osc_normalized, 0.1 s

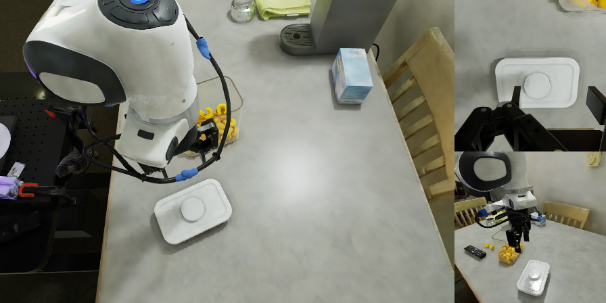R 512 -147 164, 0 -2 -100, 94 35 -1, 72. Camera 578 -391 691, 3 45 -89, 100 -7 0

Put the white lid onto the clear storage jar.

[-0.002, -0.037, -0.063, 0.000, 0.000, 0.000, -0.63]
